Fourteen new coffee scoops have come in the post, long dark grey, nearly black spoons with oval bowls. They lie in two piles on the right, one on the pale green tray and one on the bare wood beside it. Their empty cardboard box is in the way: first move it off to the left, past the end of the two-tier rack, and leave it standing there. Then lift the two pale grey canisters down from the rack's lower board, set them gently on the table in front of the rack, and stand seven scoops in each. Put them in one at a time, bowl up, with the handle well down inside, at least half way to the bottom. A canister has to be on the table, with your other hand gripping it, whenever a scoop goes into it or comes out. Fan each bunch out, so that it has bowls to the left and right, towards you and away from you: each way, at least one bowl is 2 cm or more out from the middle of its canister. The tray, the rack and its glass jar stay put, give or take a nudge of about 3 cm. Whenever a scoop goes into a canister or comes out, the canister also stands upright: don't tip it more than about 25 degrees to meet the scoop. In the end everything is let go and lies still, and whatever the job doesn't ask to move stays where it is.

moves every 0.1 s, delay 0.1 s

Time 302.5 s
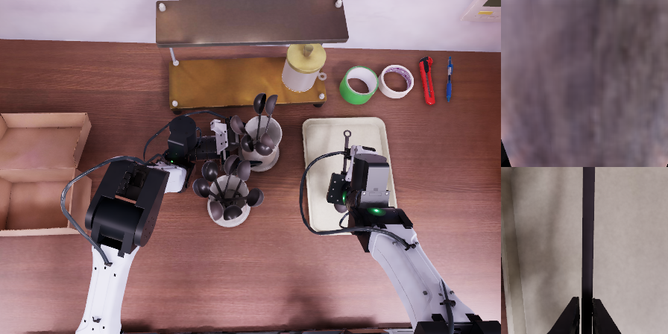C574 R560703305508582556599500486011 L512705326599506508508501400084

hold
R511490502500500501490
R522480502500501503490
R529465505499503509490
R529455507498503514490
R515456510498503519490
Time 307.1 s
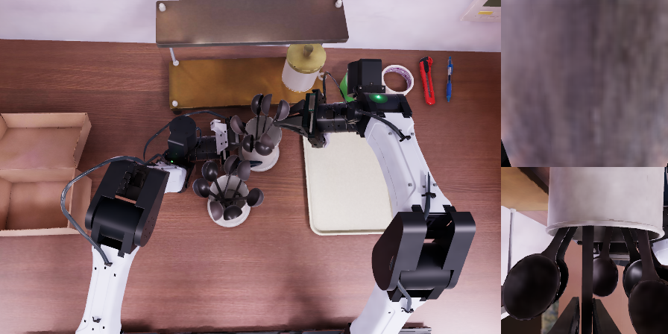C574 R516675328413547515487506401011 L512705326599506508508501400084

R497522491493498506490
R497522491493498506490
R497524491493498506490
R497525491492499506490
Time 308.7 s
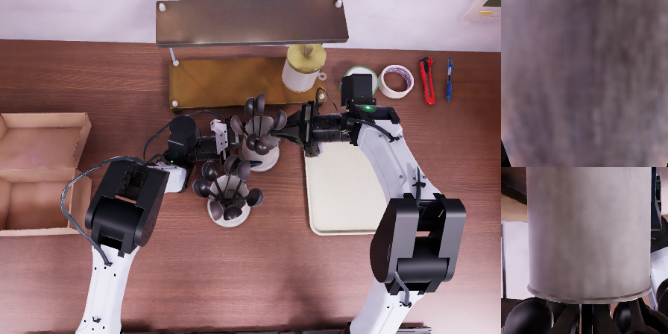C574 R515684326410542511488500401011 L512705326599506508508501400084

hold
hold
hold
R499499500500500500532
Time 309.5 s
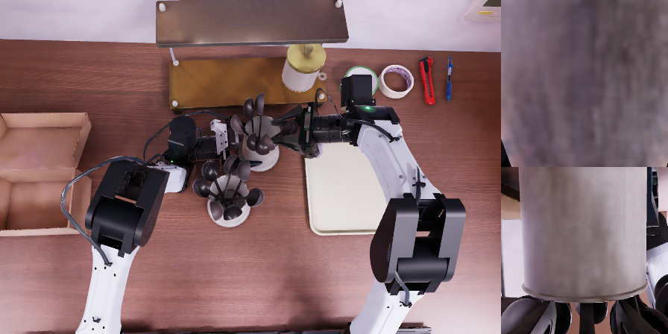C574 R515683325409541511488499401041 L512705326599506508508501400084

R501501502
R511496501
R521492500
R530486503504500499500
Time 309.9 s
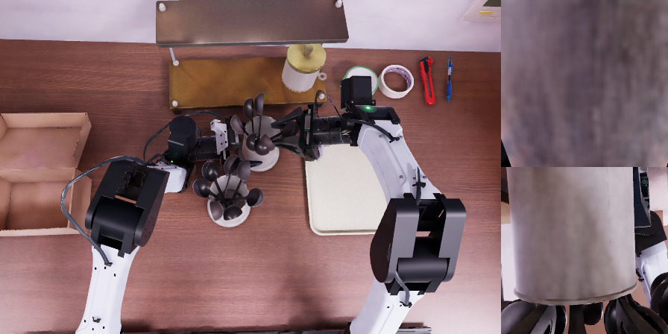C574 R516683323409541509488495401041 L512705326599506508508501400084

R535483507508500499500
R535484507509499499500
R533485506509499500500
R534491506508502500500
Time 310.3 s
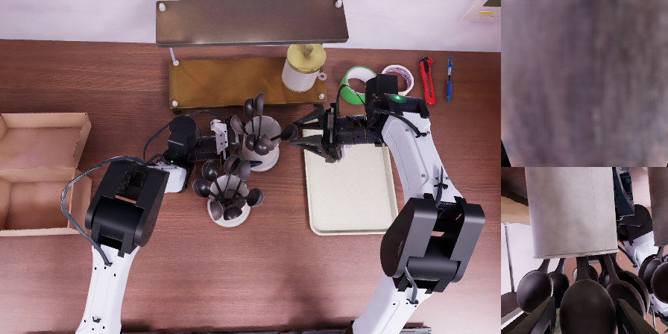C574 R527678322410542509487493401041 L512705326599506508508501400084

R533497505507504500500
R530500504504505500500
R524500502501505500500
R517500500500504500500
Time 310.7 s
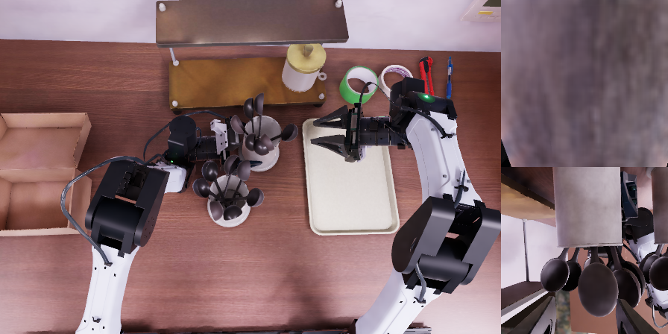C574 R537677323411542515482497402041 L512705326599506508508501400084

R514501499500504501500
R512501498499503501500
R511499499500503500500
R511497500501503500500
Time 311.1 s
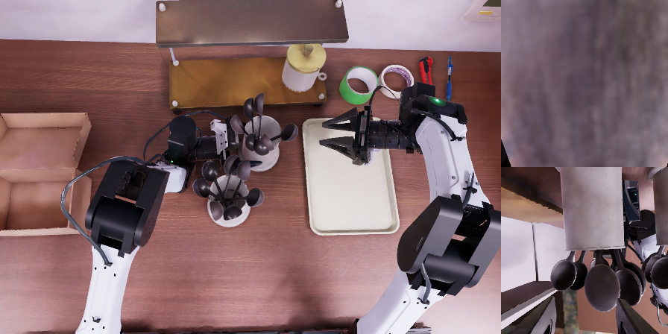C574 R542678322411542518478496403041 L512705326599506508508501400084

R510498499
R510498499500503500500
R509497499
R506497499
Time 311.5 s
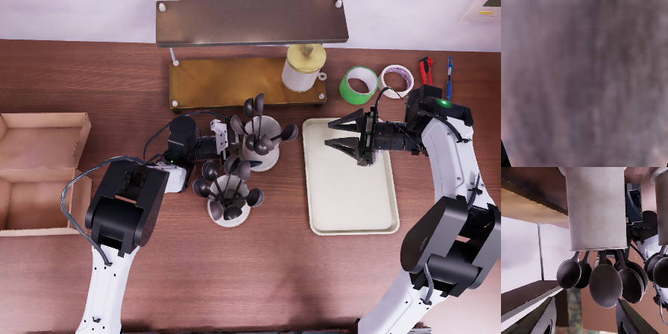C574 R545678322412542520476495403041 L512705326599506508508501400084

R504497499
R503497499
R502497499
R503497499
R502497499
R502497499
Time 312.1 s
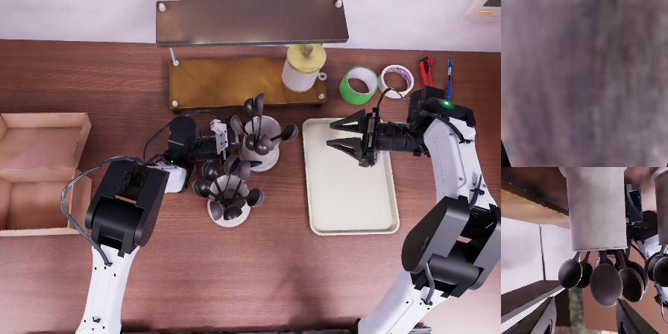C574 R546678322412542521475495403041 L512705326599506508508501400084

R501497499
R500497500
R500496500
R500497500
R500497500
R500497500
R500497500
R500498500
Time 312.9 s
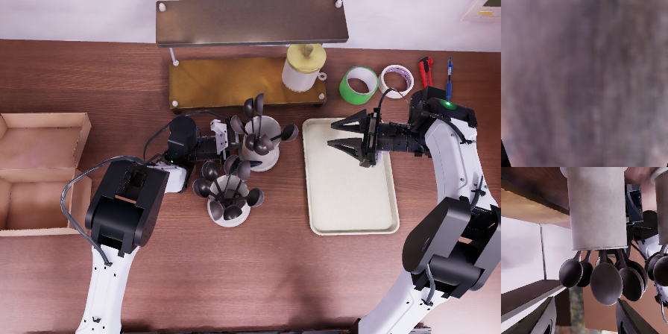C574 R546678322412542521475495403041 L512705326599506508508501400084

hold
hold
hold
L500499500500500500514
L500500500500500500511
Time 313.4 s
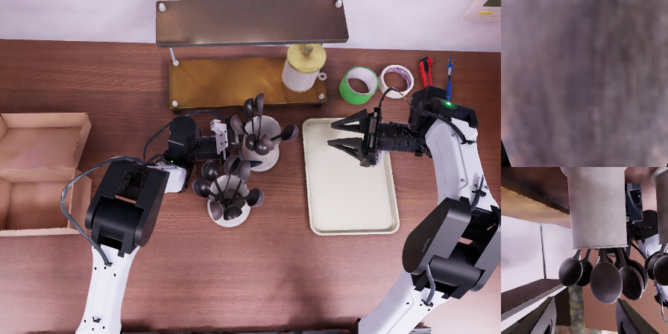C574 R546678322412542521475496403041 L512705326599506508508501400085

L500499500500500500508
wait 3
L491498499
L482497498
L473496496
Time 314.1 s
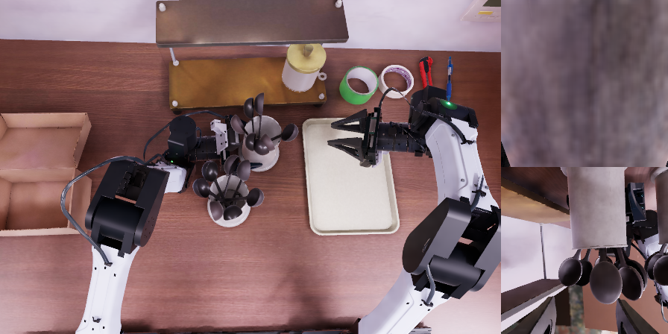C574 R546678322412542521475496403041 L512706325599507508508500400093

L466492498
L472490499
L476490498
L479492496
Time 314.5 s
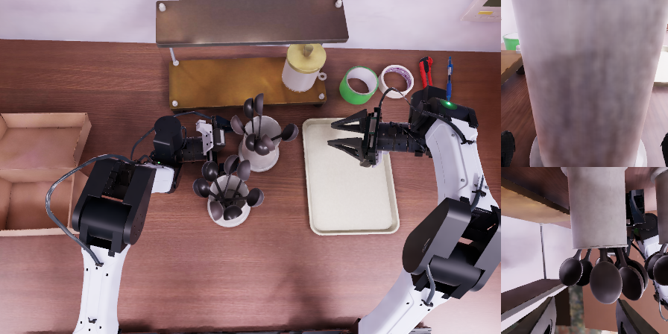C574 R546678322412542521475496403041 L503705325599506508508500400093

L479493496
L480493497
L483493497
L486493497
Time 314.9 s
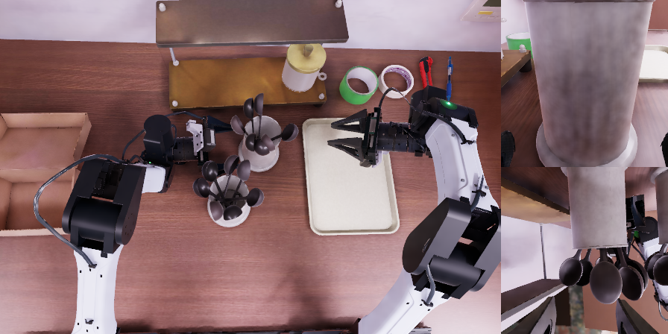C574 R546678322412542521475496403041 L499704325599506508508500400093

L486494498
L486494498
L485494498
L487495498
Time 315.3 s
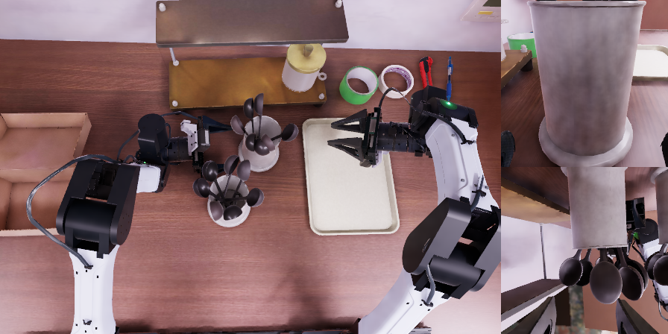C574 R546678322412542521475496403041 L496704324600506508508500400093

L490495498
L493495499
L494495499
L494495499
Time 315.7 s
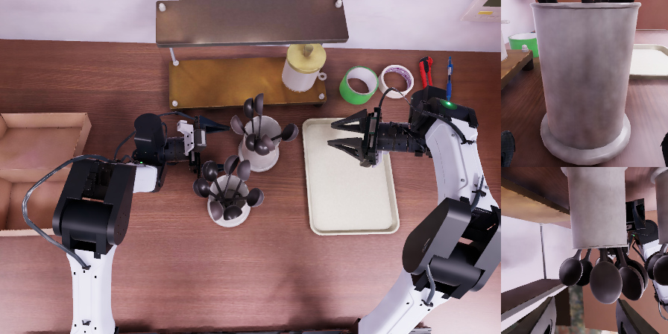C574 R546678322412542521475496403041 L495703324600506507507500400093

L494495499
L495496500
L497498500
hold
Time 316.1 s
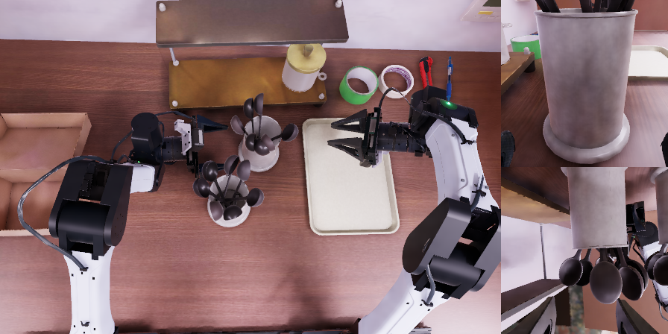C574 R546678322412542521475496403041 L493702324600506508508501400093

hold
hold
hold
hold
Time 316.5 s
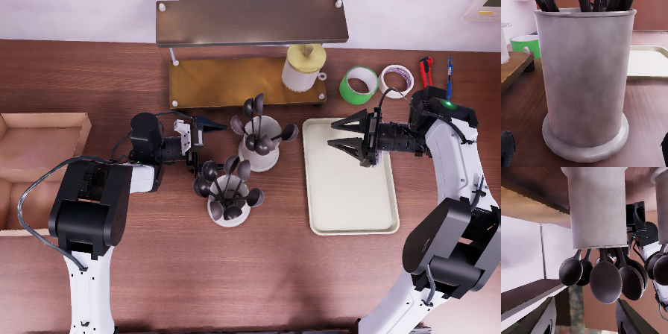C574 R546678322412542521475496403041 L493702324600506507507501400093

hold
hold
hold
hold
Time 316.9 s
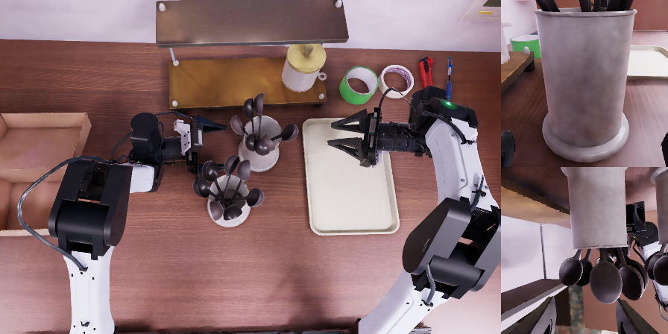C574 R546678322412542521475496403041 L493702324600506507507501400093

hold
hold
hold
hold
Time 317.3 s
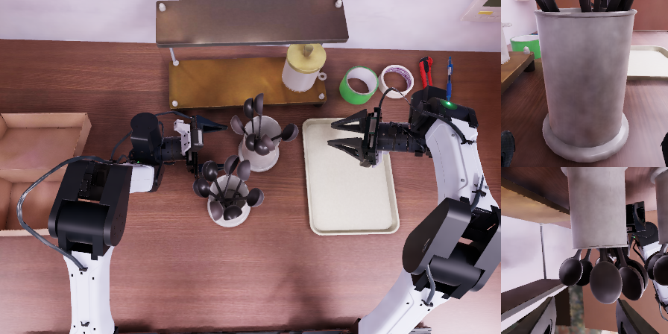C574 R546678322412542521475496403041 L493702324600506507507501400093

done
